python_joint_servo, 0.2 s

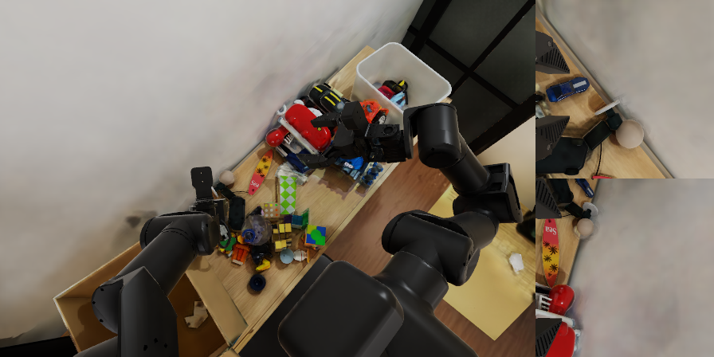R joints 32 -45 -66 -149 -97 72 -11, 375 -330 217, 77 29 -57, 33 -94 -3, 108. L joints 42 179 37 -108 157 17 25, 463 -33 101, 39 -10 -92, -60 -78 -17, 50. Camera 168 32 966, 25 -27 -93, -74 -67 0
right.servo_j([0.559, -0.791, -1.159, -2.594, -1.701, 1.261, -0.184])
right.gripper.move(0.108)
left.servo_j([0.742, 3.123, 0.641, -1.877, 2.742, 0.288, 0.436])
left.gripper.move(0.050)

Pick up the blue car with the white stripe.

right.servo_j([0.556, -0.798, -1.142, -2.610, -1.619, 1.251, -0.060])
left.servo_j([0.857, 3.129, 0.702, -1.788, 2.857, 0.311, 0.637])
left.gripper.move(0.042)
